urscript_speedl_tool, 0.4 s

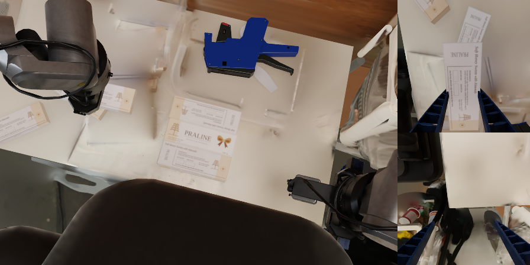R 265 798 10, 0 100 0, 25 0 97, 99. L -211 809 239, -14 99 4, 21 -1 98, 45. Camera 915, 0 98 19, 100 0 0

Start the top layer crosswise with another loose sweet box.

speedl(in_tool([0.000, 0.000, 0.000, 0.00, 0.00, 0.00]), a=5) # right
rq_move(4) # right
speedl(in_tool([-0.187, -0.032, -0.065, 0.17, 0.02, -1.10]), a=5) # left
rq_move(255) # left
